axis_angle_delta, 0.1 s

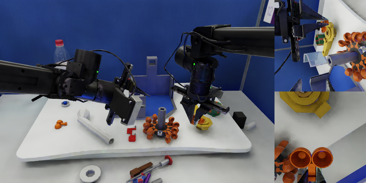R 298 -174 83, 3 3 -100, -75 -66 -4, 9. L 302 -23 159, 24 -89 -38, -15 35 -92, 31. Camera -209 29 465, 88 -6 -48, -7 -100 0

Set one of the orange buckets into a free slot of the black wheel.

right position: 0.1 0.8 1.6; rotation: 0.36 -0.09 0.93 11.2; gripper: 0.0
left position: 0.0 0.0 0.0; rotation: -0.65 -0.75 0.11 0.1; gripper: 3.0
